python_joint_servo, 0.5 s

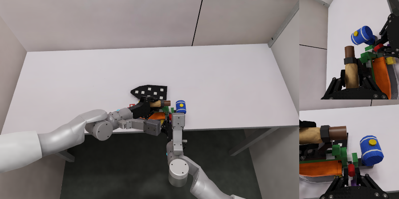R joints 15 27 -56 -108 49 15 -60, 476 -87 73, 91 1 -42, 1 -100 0, 14. L joints -86 41 114 -99 -26 8 4, 511 -21 144, 55 -70 -46, -65 -1 -76, 25. Camera 147 -7 867, 47 1 -88, 0 -100 -1
right.servo_j([0.267, 0.464, -0.974, -1.890, 0.852, 0.257, -1.046])
right.gripper.move(0.014)
left.servo_j([-1.505, 0.712, 1.988, -1.725, -0.453, 0.138, 0.072])
left.gripper.move(0.025)

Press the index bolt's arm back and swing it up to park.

right.servo_j([0.261, 0.440, -0.962, -1.888, 0.818, 0.254, -1.039])
right.gripper.move(0.029)
left.servo_j([-1.505, 0.713, 1.990, -1.725, -0.453, 0.138, 0.068])
left.gripper.move(0.000)
